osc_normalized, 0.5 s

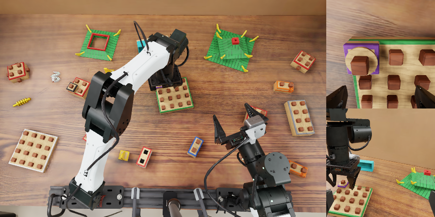R 229 -172 195, 93 36 0, 36 -93 4, 94. L 383 23 49, -1 0 -100, 21 -98 0, 66. Camera -7 14 837, 36 2 -93, 2 -100 -1

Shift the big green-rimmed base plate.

[0.000, 0.000, 0.000, 0.000, 0.000, 0.000, -0.99, -0.002, -0.001, -0.095, 0.000, 0.000, 0.000, -0.41]
